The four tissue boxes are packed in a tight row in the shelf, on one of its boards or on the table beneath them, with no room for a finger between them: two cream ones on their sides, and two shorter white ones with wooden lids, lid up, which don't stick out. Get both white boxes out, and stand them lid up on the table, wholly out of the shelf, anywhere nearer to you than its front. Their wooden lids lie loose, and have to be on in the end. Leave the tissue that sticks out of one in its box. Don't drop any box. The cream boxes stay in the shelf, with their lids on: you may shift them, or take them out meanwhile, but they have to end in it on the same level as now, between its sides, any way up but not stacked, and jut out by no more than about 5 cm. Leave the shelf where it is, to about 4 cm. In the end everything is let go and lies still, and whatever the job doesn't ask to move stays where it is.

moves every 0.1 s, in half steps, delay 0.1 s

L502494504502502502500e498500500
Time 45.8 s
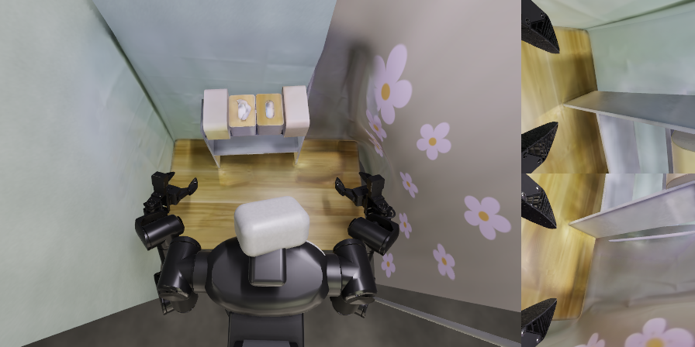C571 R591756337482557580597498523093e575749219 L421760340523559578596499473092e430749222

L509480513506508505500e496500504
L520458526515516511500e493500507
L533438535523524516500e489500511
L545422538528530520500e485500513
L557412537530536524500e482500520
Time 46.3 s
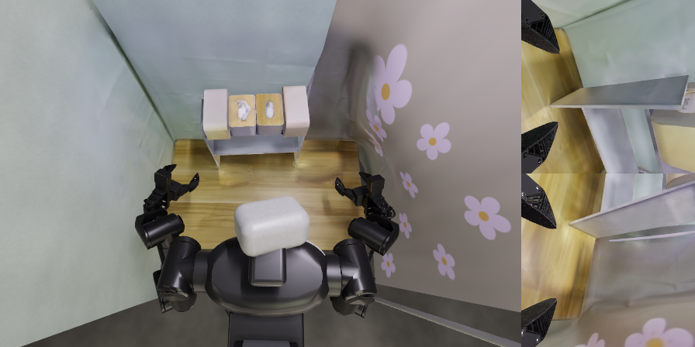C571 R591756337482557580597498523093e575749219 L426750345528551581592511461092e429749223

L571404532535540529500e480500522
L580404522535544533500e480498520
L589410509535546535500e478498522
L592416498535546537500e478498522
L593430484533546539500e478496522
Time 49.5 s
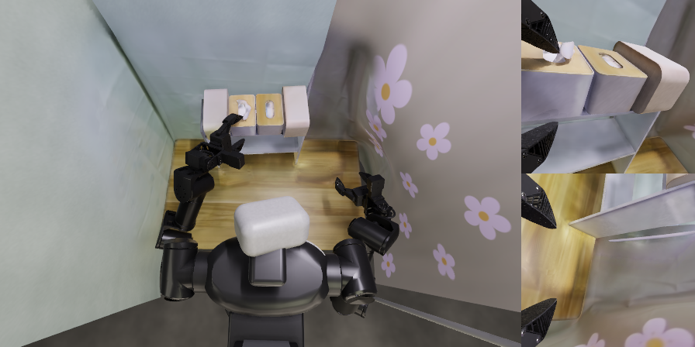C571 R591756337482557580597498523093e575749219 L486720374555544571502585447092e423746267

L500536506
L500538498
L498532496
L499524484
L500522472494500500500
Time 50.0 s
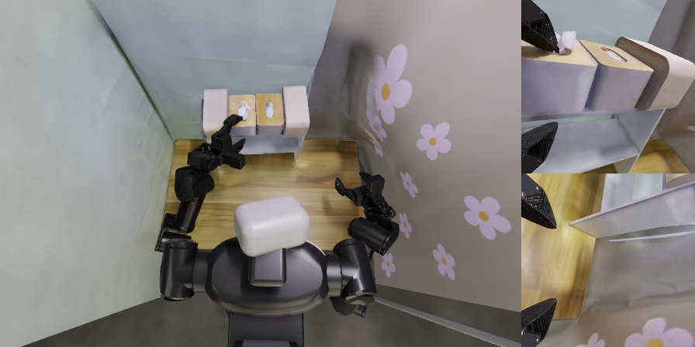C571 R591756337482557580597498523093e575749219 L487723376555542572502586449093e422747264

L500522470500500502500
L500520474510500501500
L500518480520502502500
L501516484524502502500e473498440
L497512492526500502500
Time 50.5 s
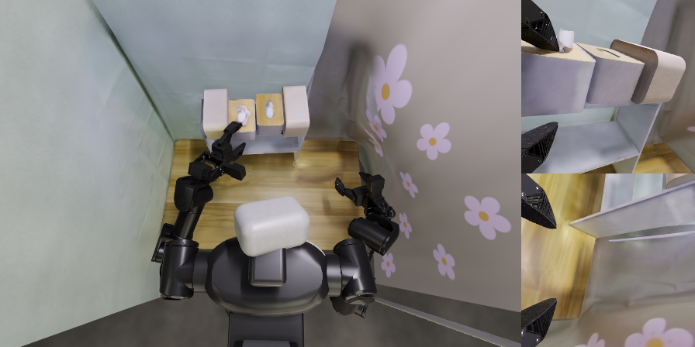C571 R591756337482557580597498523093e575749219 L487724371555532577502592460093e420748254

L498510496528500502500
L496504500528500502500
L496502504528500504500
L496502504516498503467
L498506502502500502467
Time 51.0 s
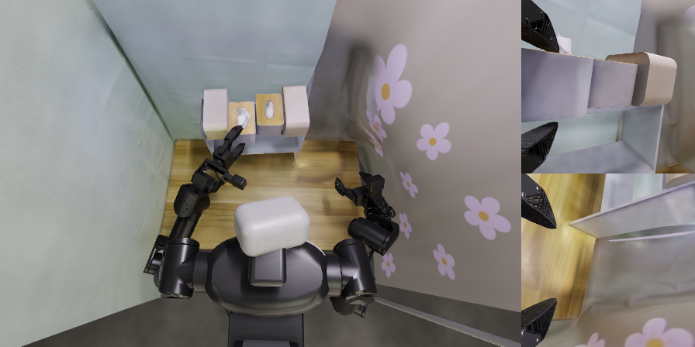C571 R591756337482557580597498523093e575749219 L487722371555510583500599487089e415747245

L500502500498500500472
L498506500496500500478
L498502500496500500478
L498496500498500500478
L498492502
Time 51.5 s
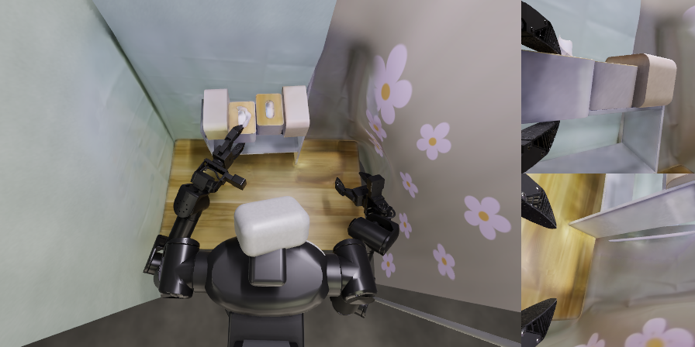C571 R591756337482557580597498523093e575749219 L487721371555511583500599487083e415747245

L498486502
L498486502
L498488500
L498492500
L498494500
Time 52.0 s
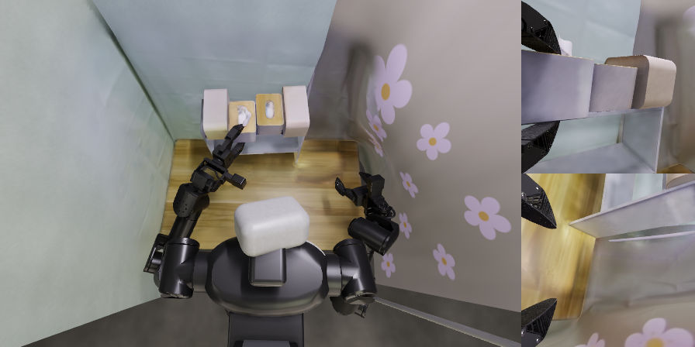C571 R591756337482557580597498523093e575749219 L487720371555512583500599486083e415747246

L498496502
L498496502
L498496500
L500496500
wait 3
L501500488
L500498474
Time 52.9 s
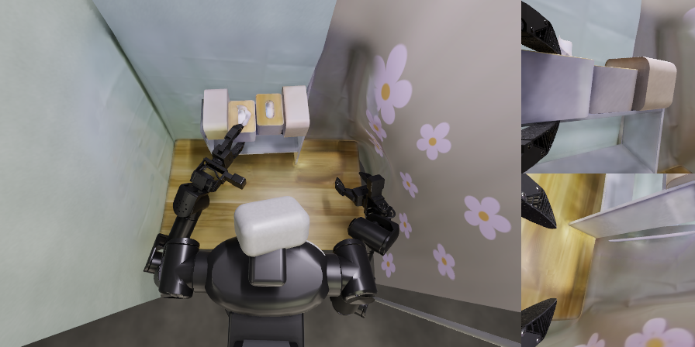C571 R591756337482557580597498523093e575749219 L487719370555511583500599486083e415747245

L502500450
L500502432
L501502442
L499502444
L499502434
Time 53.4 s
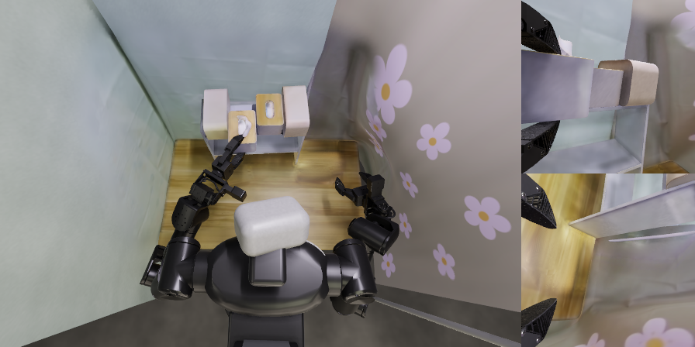C571 R591756337482557580597498523093e575749219 L487718357555511583501599487083e414745232

L503504434
L503506434
L502508430
L503510440
L502534454e509472433
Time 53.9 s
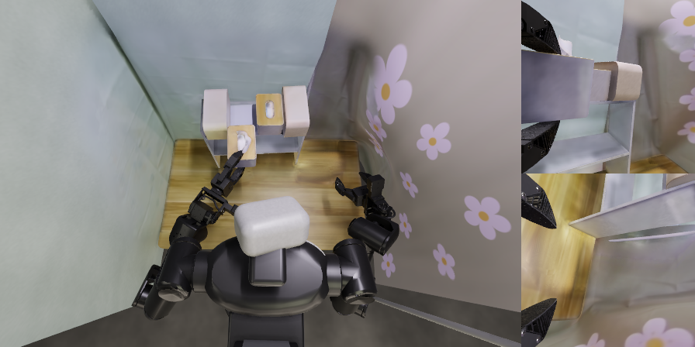C571 R591756337482557580597498523093e575749219 L487718342555510583501599487083e413740216

L501556460496500500490e511468433
L498550474494500500490
L499556488494500500490
L498566496494500500490
L498588494490500501490
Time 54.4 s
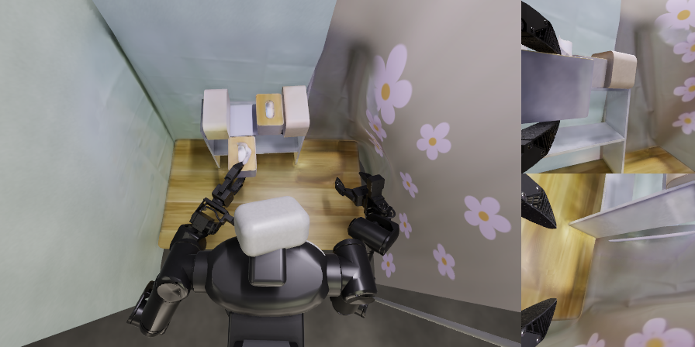C571 R591756337482557580597498523093e575749219 L487730336555512583501599485083e414734205

L500554494
L500556494
L500564496496502500490
L498588494490502503490
L500558496492502501490
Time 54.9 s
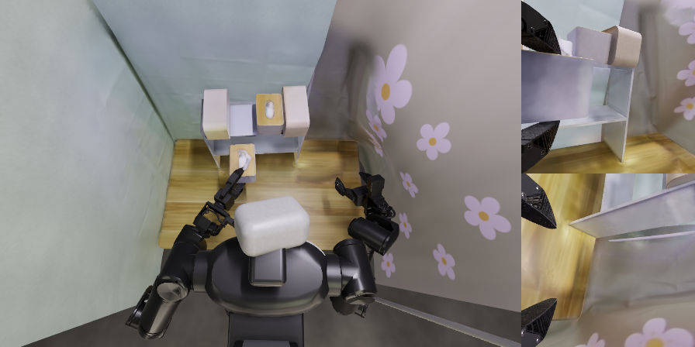C571 R591756337482557580597498523093e575749219 L486744336554515583501598482083e414733204

L500556496494500500490e508504497
L500564496494500500490e510506499
L498582496492500501490
L498554498
L500554496494502500490
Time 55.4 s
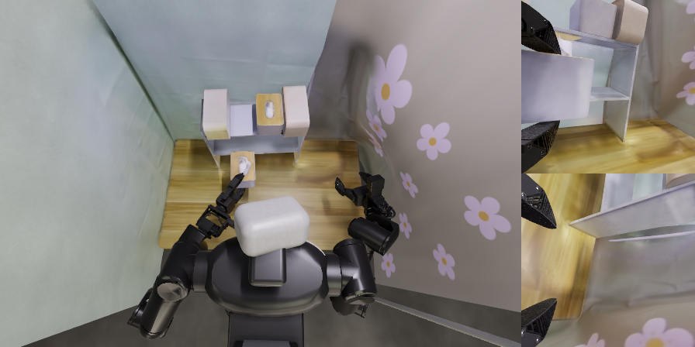C571 R591756337482557580597498523093e575749219 L485759335554519582501597477083e415734204

L500564496494502500490
L498582496492502501490
L500556496
L500554496494500500490
L500564496
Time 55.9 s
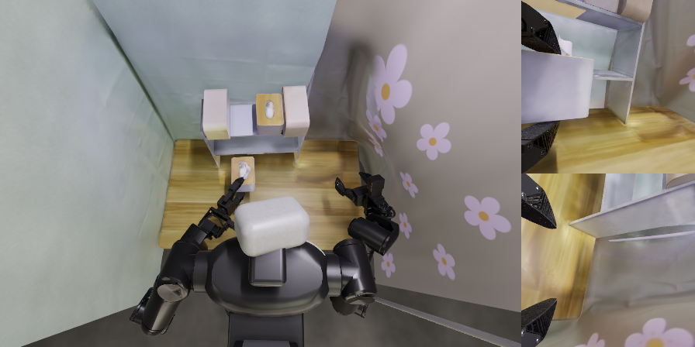C571 R591756337482557580597498523093e575749219 L485774335554522581501596473083e415736207

L498580496492502501490
L500556496494502500490
L498550498496500498490
L500554496496500498490
L500560496494500500490
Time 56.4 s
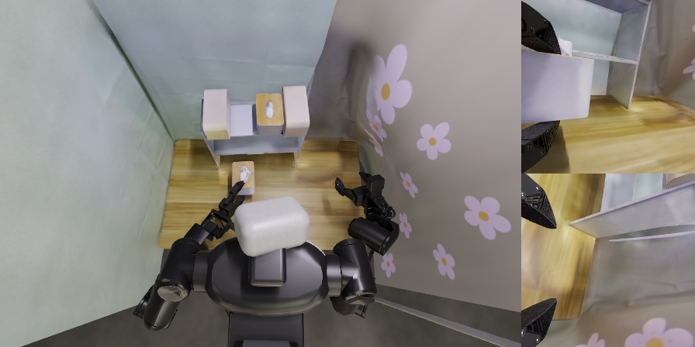C571 R591756337482557580597498523093e575749219 L484789334554525580501595469083e416739210

L502546498
L502536498
L502530498498502500490
L502526498
L502520498
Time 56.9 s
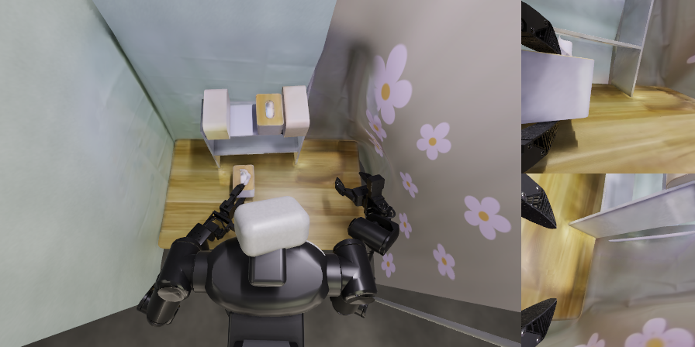C571 R591756337482557580597498523093e575749219 L483798334555527579501595467083e418741212

L502518496
L504516496
L502512498
L502510498
L502512498
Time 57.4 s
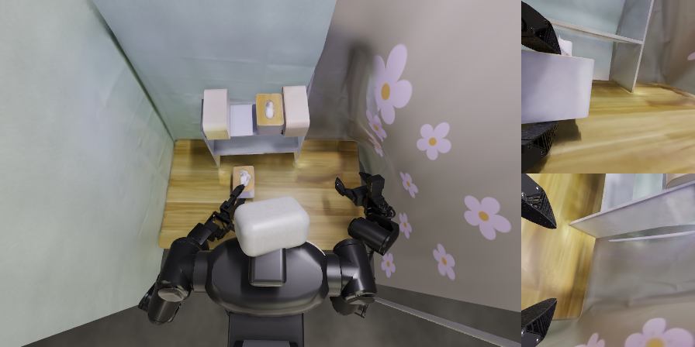C571 R591756337482557580597498523093e575749219 L483800334555527579501595467083e418741214

L504514498
L504508498
L502504498
L502502498
L502502498
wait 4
L502504504490500499514
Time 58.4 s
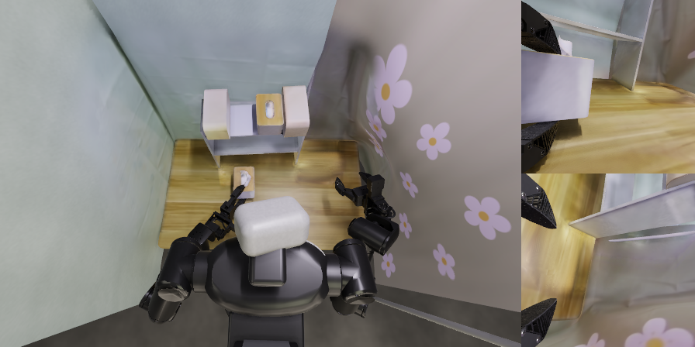C571 R591756337482557580597498523093e575749219 L483802334555527579501594467083e418742214

L505506508482500499510
L504508502478500502509
L502500496478500500500
L499504486482500499500
L496512476488498499500
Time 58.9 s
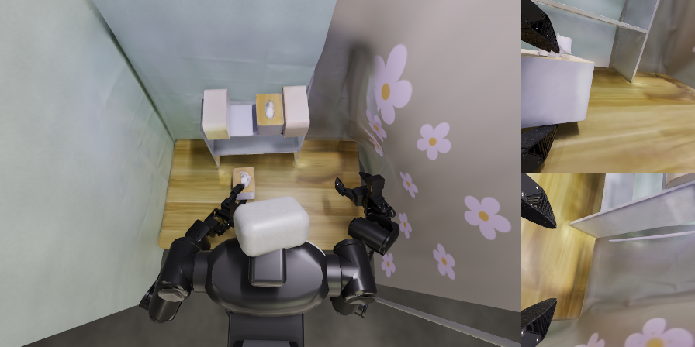C571 R591756337482557580597498523093e575749219 L485803334556539573501588452092e418742214

L497514466492498501500
L499510460
L500504452
L498502448
L484472451502500500500
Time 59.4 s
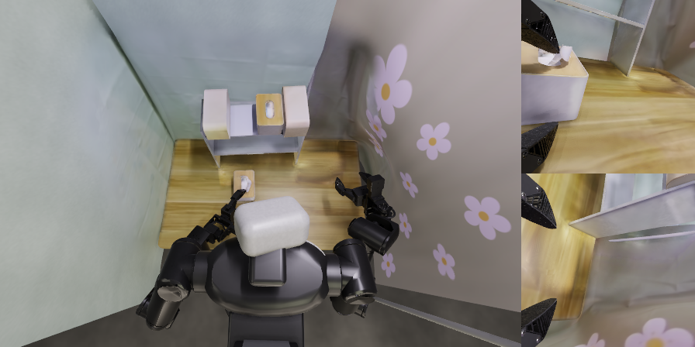C571 R591756337482557580597498523093e575749219 L485804326555542572502586449092e417738208

L468440458508500501500
L448438476506500502500
L437454487
L455478496
L484496495
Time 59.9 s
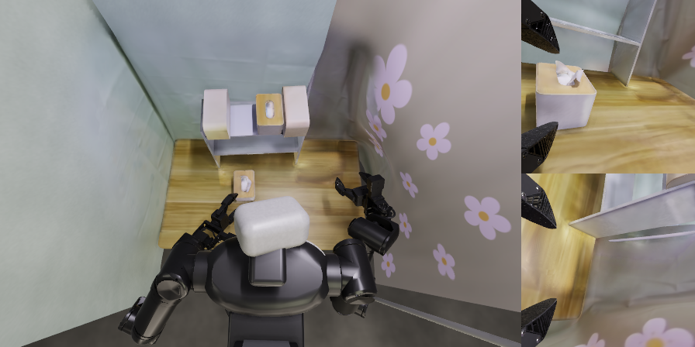C571 R591756337482557580597498523093e575749219 L476792320555539574502588452092e410729201

L500504494
L500502496
L500502496
hold
hold
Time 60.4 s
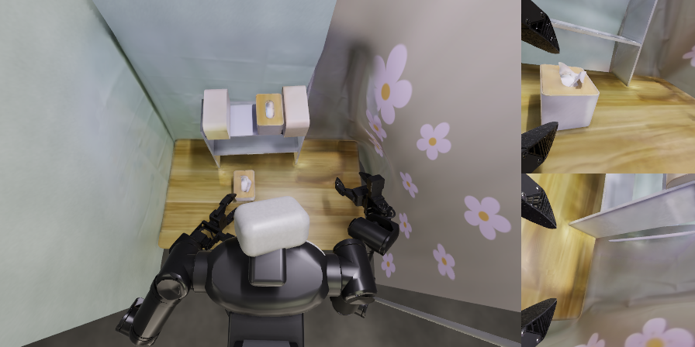C571 R591756337482557580597498523093e575749220 L475792319555539574502588452092e409728200

hold
R495494506502498498500e500500502
R478478522508490495500e499504510
R451454540517478489500e496506522
R426434554525468482500e495510533
R401422560528460478500e491512543
R380412558532454473500e492512551
